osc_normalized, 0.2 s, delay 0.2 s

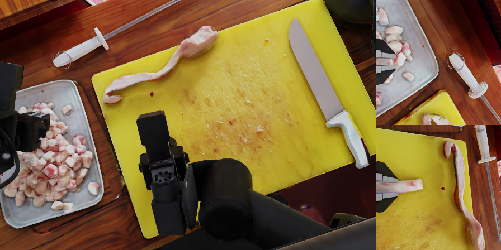R 295 66 36, 57 -3 -82, -4 -100 0, 15. L 401 287 57, 38 -18 -91, -43 -90 1, 10. Camera 163 45 836, 19 -5 -98, -25 -97 0

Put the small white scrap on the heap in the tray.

[0.000, 0.000, 0.000, 0.000, 0.000, 0.000, 0.39, -0.001, -0.006, -0.001, 0.001, 0.000, 0.013, 0.35]
